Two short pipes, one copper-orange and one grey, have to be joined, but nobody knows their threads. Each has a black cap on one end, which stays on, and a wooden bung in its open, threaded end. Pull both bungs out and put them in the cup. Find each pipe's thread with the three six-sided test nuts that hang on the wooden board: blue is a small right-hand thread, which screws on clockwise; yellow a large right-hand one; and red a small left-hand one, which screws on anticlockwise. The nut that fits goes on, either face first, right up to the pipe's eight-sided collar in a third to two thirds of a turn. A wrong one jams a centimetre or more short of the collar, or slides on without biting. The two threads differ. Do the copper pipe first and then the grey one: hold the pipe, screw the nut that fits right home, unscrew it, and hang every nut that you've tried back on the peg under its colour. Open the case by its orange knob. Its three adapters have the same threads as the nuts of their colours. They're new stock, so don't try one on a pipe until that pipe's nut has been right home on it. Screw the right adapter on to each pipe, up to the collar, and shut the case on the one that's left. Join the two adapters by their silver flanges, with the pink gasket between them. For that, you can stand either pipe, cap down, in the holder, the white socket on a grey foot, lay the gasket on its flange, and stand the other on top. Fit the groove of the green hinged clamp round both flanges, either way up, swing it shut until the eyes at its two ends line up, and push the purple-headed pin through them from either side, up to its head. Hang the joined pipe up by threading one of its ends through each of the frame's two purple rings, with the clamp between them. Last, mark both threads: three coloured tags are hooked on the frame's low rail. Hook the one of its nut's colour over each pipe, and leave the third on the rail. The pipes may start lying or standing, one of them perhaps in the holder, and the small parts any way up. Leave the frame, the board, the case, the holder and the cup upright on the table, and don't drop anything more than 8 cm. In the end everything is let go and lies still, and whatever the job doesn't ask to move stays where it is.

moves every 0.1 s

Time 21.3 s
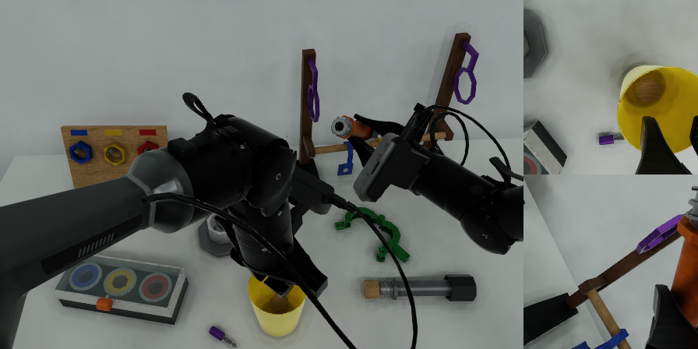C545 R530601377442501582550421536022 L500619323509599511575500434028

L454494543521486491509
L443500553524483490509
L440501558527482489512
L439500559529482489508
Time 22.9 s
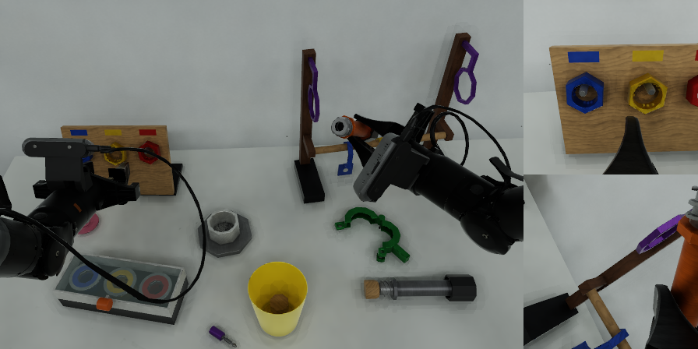C545 R530601377442501582550421536022 L437618374505537593600502494051

L495498500503499498500
L497499499
L496499498
L496499498
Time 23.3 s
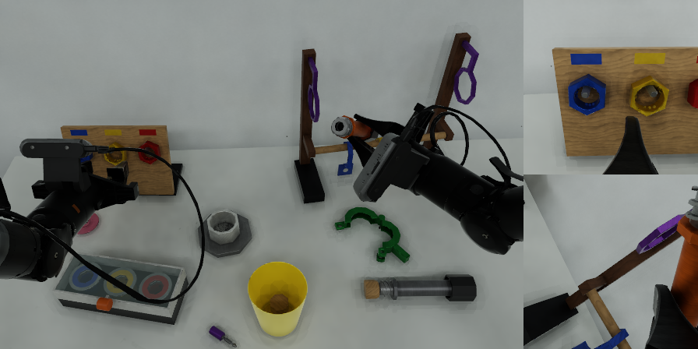C545 R530601377442501582550421536022 L436618374505536593600501494051

L497499499
hold
hold
hold
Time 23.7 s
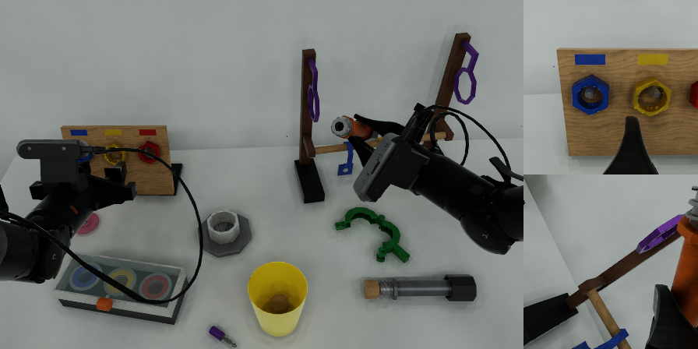C545 R530601377442501582550421536022 L435618374505535594600501495051

hold
L501504511500501502500
L501507522500501503500
L501508530501501505500
L501508533501502506500
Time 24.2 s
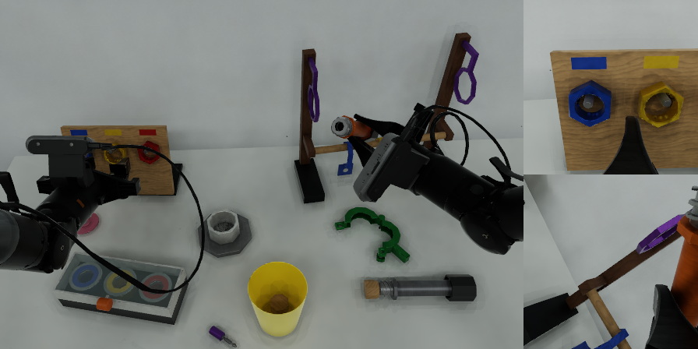C545 R530601377442501582550421536022 L435621380505534594600503494051

L502506527500502505500
L502505521500501504500
L502502512
L502500507
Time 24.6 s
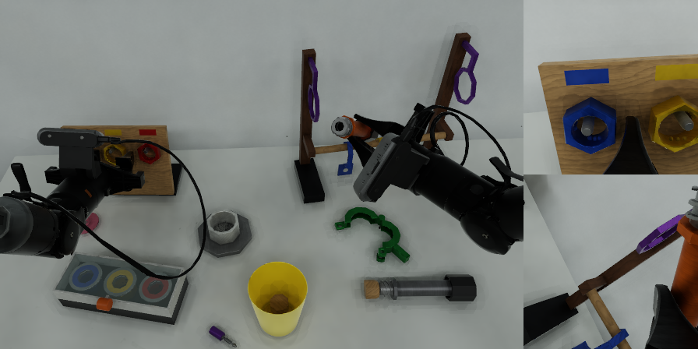C545 R530601377442501582550421536022 L435623386504534594600506493051

L502498504
L502498503
L502498503
L502498503500500501491
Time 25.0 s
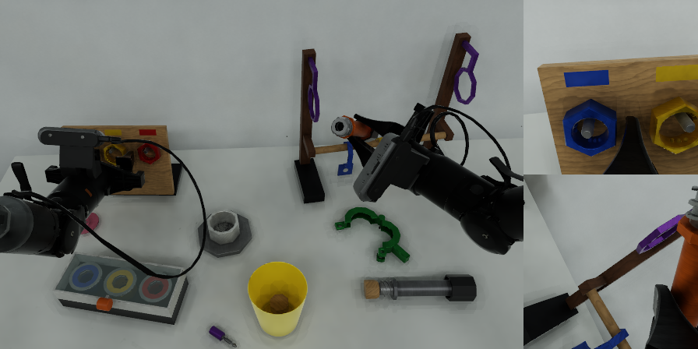C545 R530601377442501582550421536022 L435623386504534594600507493051

L502498502499500500491
L502499501499500500495
hold
L501498501
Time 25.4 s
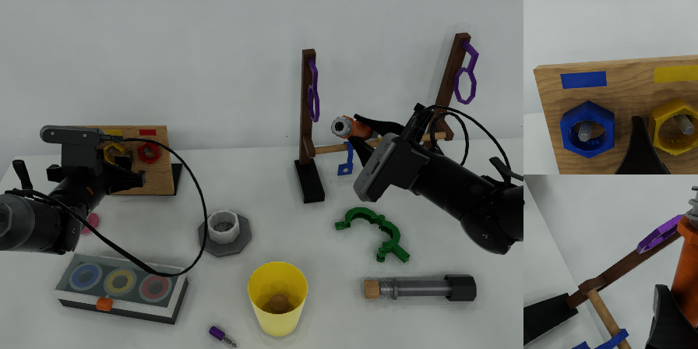C545 R530601377442501582550421536022 L435623386504536593599507493043

L501498501
L500498500501500500460
L500499500501500500460
L500499500501500500467
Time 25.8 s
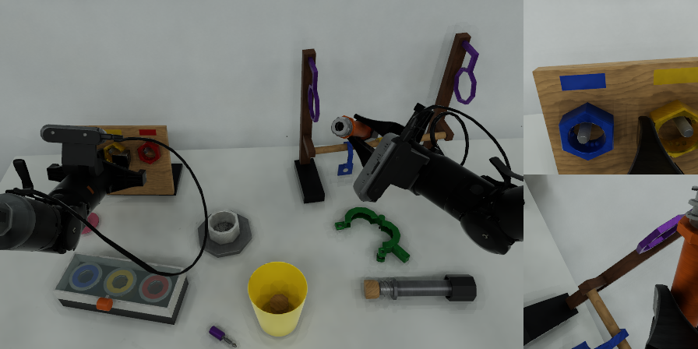C545 R530601377442501582550421536022 L435623387504536593599507493034

L500499500501500500467
L500499500501500500467
hold
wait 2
L499498490
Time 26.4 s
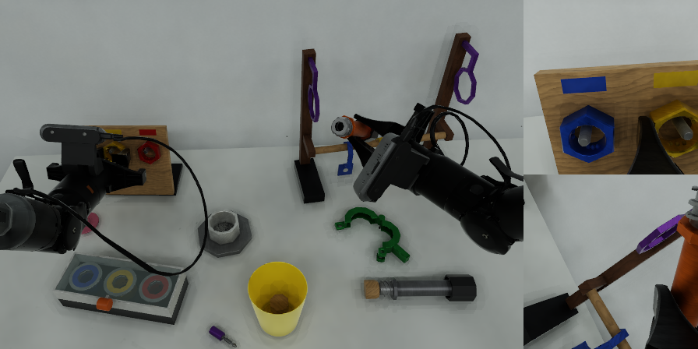C545 R530601377442501582550421536022 L435623387504535594600507493034

L498495481
L498491473
L497489469499500500490
L519485472494499487490
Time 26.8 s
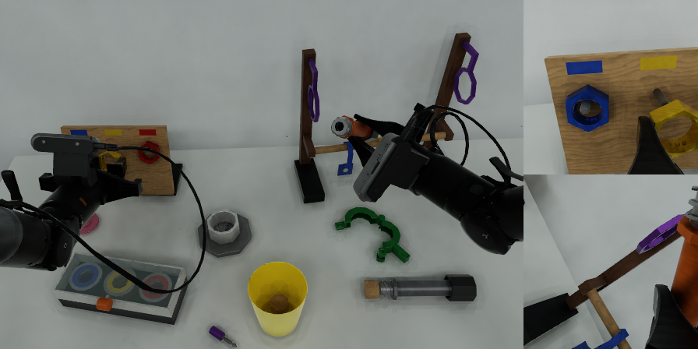C545 R530601377442501582550421536022 L436621380504535594600507493034

L541481477489497474490
L559478481484495462490
L567479481481494458490
L567477482479491457490
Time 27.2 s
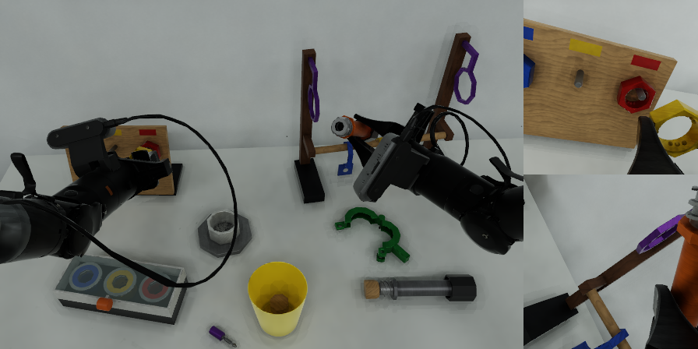C545 R530601377442501582550421536022 L455613372515546588595468500034

L566474483479490458490
L565472482479489459490
L564471481478488460490
L564470480478487461490
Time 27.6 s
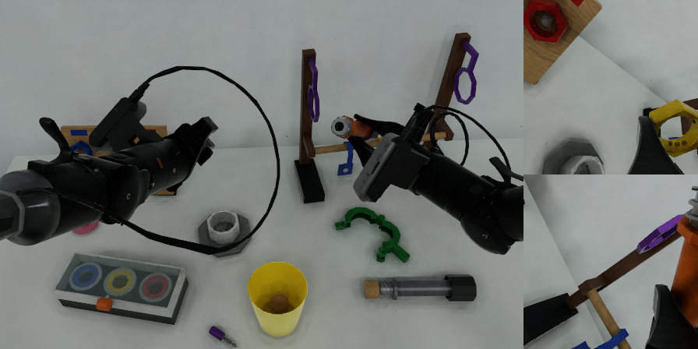C545 R530601377442501582550421536022 L478604367527555579570432523034

L564469480478487462490
L563469479478486463490
L561469479478486465490
L554472481479488470490
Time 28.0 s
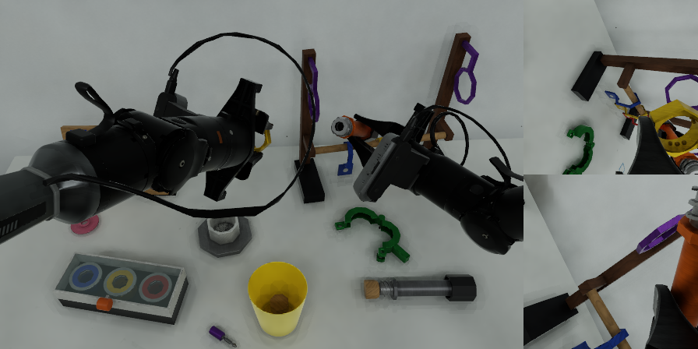C545 R530601377442501582550421536022 L500594362539558572531418548034

L549475483481489474490
L540483486482490479490
L534489488484491482490
L526494491487493487490
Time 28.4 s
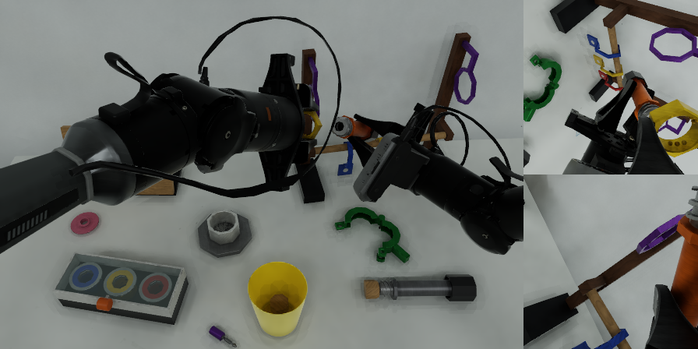C545 R530601377442501582550421536022 L514586358547558567505423564034

L521495493489494489490
L512499496493496494490
L505501498495498498490
L500503499
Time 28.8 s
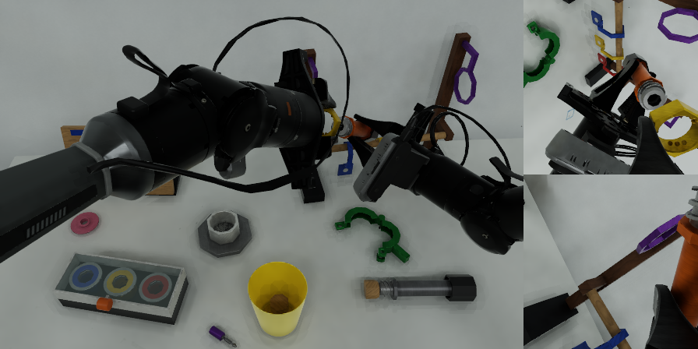C545 R530601377442501582550421536022 L519585356549559565496427568034

L499503500
L499502500
L499502500
L499502500
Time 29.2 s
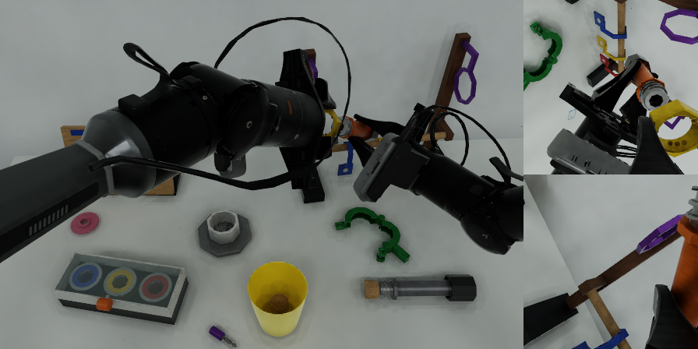C545 R530601377442501582550421536022 L519585356548560564496428569034

hold
hold
hold
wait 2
L504504505
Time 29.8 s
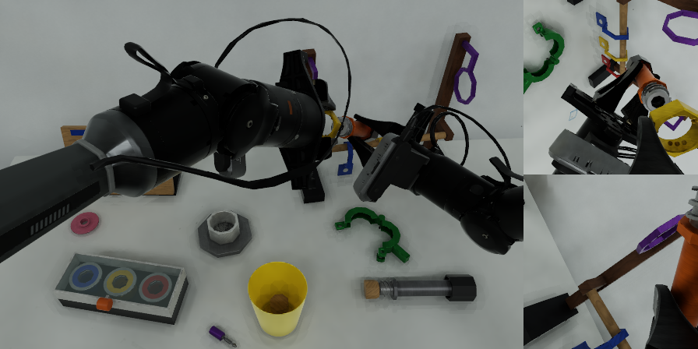C545 R530601377442501582550421536022 L519585357548560564496429570034

L508508509501501500490
L511511511502501501490
L512511512
L511506510503501500490
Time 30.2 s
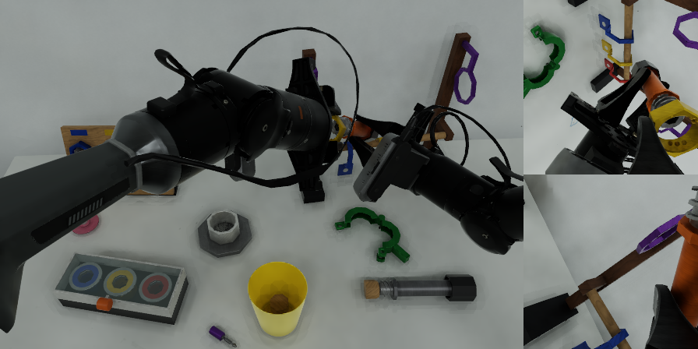C545 R530601377442501582550421536022 L521590360547561563498429570034

L509503508503501500490
L506499505
L504497503
L503496501
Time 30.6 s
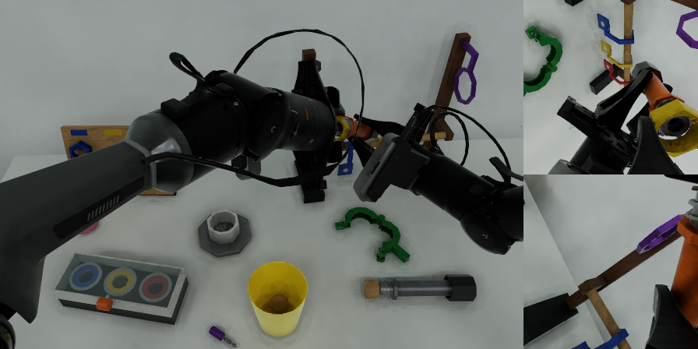C545 R530601377442501582550421536022 L523591361547561564498429570034

L502496501
L502497501
L502497500
L501498500
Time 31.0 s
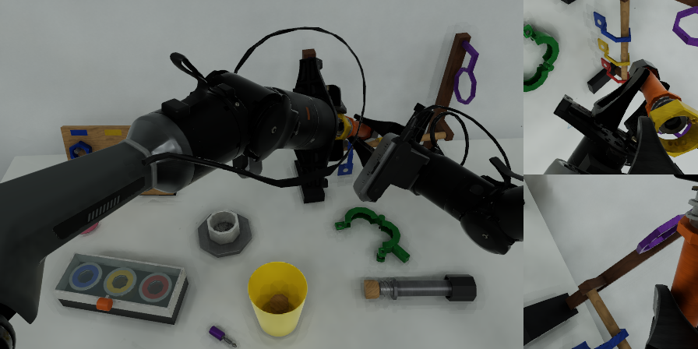C545 R530601377442501582550421536022 L523591361548560564498428569034

hold
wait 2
L501501502
L502503503
L503504505
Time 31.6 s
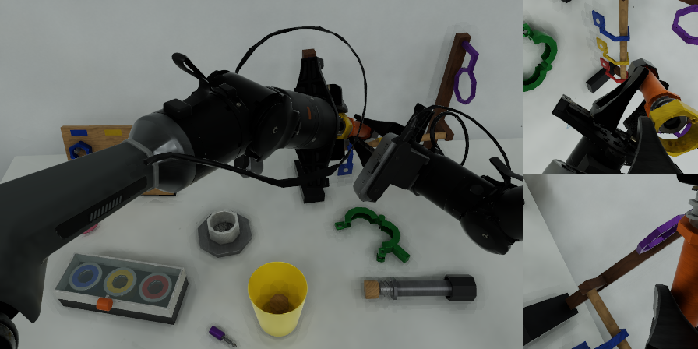C545 R530601377442501582550421536022 L523591362548560564498427569034

L504505506
L503504504
L502502503
L501502501
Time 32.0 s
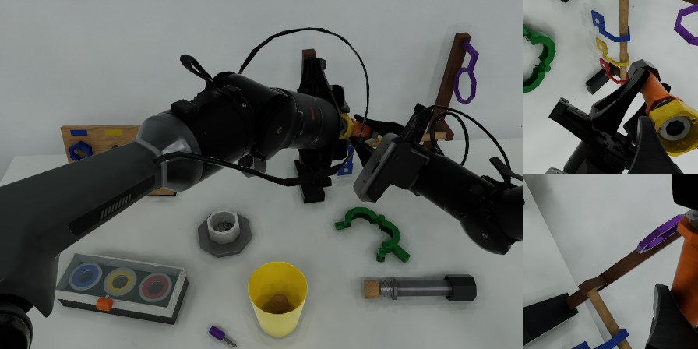C545 R530601377442502582550421536022 L524592363548559564498427569034

hold
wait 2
L501502501506507508490
L502502501511513516490
L501502502521524528490
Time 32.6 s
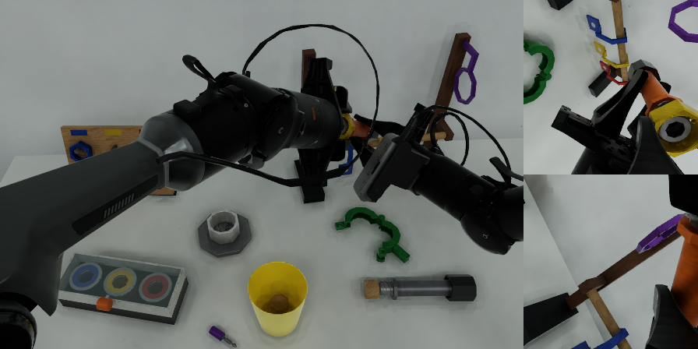C545 R531601377443502582550421536022 L525592363548559564511423563034

L500502502528532537490
L499504502533537543490
L499504502534538544490
L499504503534538543490
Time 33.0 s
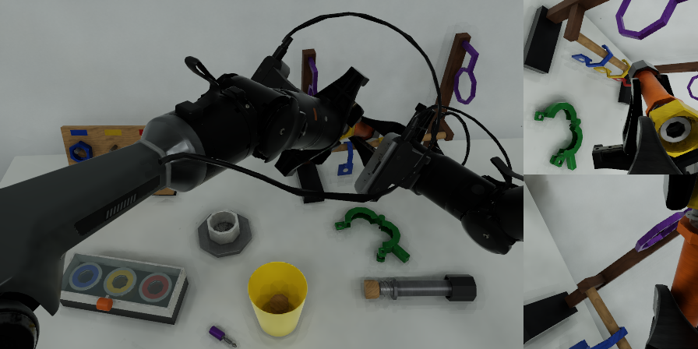C545 R531601377443502582550421536022 L525592363548560564566427519034

R498499500 L499503503534538543490
R498500500 L499503503534538543490
R498500500 L499503503534537543490
R498500500 L499503503534537543490
